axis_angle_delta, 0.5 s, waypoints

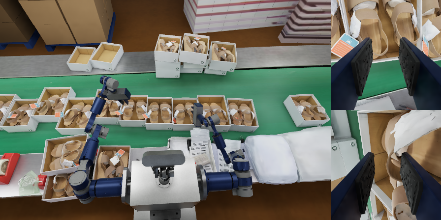R 601 -256 138, 78 7 -62, -63 4 -78, 27. L 606 255 257, 17 -21 -96, -15 -97 18, 28. Camera -175 10 1300, 56 -3 -83, -5 -100 1

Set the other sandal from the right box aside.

right position: 0.8 0.0 -0.6; rotation: 0.08 -0.84 -0.54 0.1; gripper: 2.8
left position: 0.0 0.0 0.0; gripper: 2.7
